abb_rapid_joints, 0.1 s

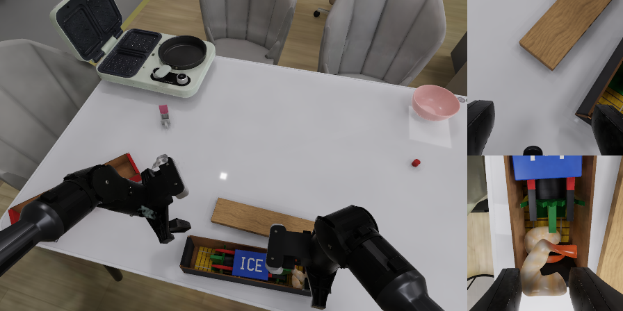R joints 35 94 -71 -1 69 -56, 256 -117 102, -1 2 -100, 100 4 -1, 34. L joints -8 86 -54 -34 46 69, 318 169 120, 29 -41 -86, -83 -56 -1, 69. Camera 105 -3 695, 54 12 -83, 22 -97 0
T_ROB_R: MoveAbsJ [35.3,94.5,-70.9,-1.2,68.8,-55.7], vmax, fine, tool0;
T_ROB_R: g_MoveTo 33.9;
T_ROB_L: MoveAbsJ [-7.8,86.4,-54.2,-34.4,45.5,68.5], vmax, fine, tool0;
T_ROB_L: g_MoveTo 68.9;

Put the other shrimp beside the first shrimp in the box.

T_ROB_R: MoveAbsJ [37.2,98.1,-70.6,-6.5,67.4,-52.0], vmax, fine, tool0;
T_ROB_R: g_MoveTo 32.5;
T_ROB_L: g_MoveTo 69.5;
